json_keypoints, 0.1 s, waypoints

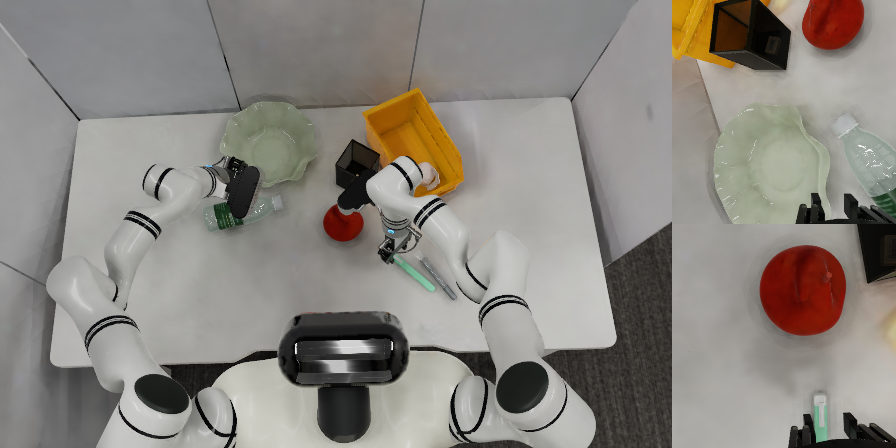R 347 -127 50, -8 -7 -99, 72 -70 -1, 35. L 507 198 104, 42 -21 -88, -79 39 -47, 27. Camera -37 1 1313, 34 0 -94, -4 -100 -1
{"right": {"points": [356.4, -118.5, 168.9, 327.9, -107.5, 49.7, 367.0, -145.7, 49.4]}, "left": {"points": [456.5, 223.2, 209.9, 488.7, 207.0, 93.1, 525.9, 188.6, 115.3]}}

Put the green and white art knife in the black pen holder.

{"right": {"points": [354.6, -121.1, 160.5, 326.3, -110.5, 41.3, 365.0, -148.4, 41.0]}, "left": {"points": [455.9, 224.2, 209.3, 489.1, 207.4, 92.9, 525.2, 189.2, 114.9]}}
